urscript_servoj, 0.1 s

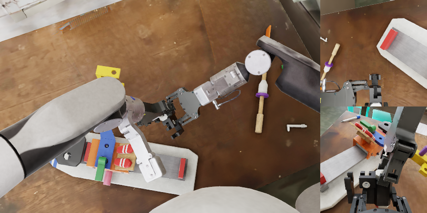R joints 22 61 -42 -95 29 -12 58, 351 -126 118, 3 88 -47, 97 8 22, 46. L joints -110 11 125 -94 -8 -19 -30, 348 -94 153, -6 -47 -88, 3 88 -47, 30. Camera 154 5 979, 25 -12 -96, -44 -90 0
servoj([0.3831, 1.0709, -0.7263, -1.6625, 0.5065, -0.2180, 1.0146]) # right
rq_move(87) # right
servoj([-1.9161, 0.1993, 2.1846, -1.6390, -0.1430, -0.3237, -0.5244]) # left
rq_move(146) # left

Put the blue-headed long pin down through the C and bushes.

servoj([0.3805, 1.0734, -0.7286, -1.6578, 0.5036, -0.2157, 1.0144]) # right
rq_move(253) # right
servoj([-1.9599, 0.2420, 2.1777, -1.6703, -0.1601, -0.3477, -0.5439]) # left
rq_move(148) # left
